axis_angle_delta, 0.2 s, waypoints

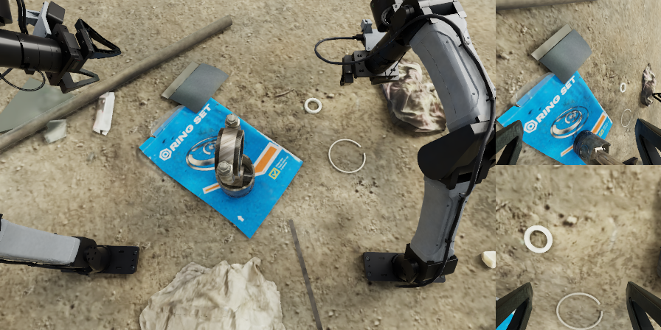R 475 -284 149, 16 5 -99, 7 -100 -4, 83. L 408 321 288, 45 -47 -76, 19 -78 60, 98. Camera 54 -4 717, 30 2 -95, 2 -100 -2

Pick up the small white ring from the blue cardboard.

right position: 1.7 4.8 -5.0; rotation: -0.23 -0.90 -0.36 1.9; gripper: 8.2
left position: 2.0 -4.2 0.3; rotation: -0.96 0.27 0.01 11.4
